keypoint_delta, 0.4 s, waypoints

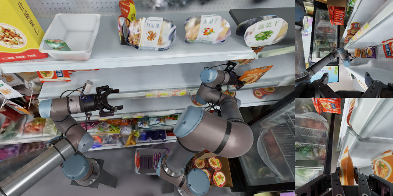R 588 750 599, 88 41 25, -27 0 96, 37. L -104 627 382, 95 14 27, -27 0 96, 87. Camera 2042, 2 85 52, 100 -3 0

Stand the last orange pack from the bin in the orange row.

R534516617492499532512499462 L500501500499499505502499496
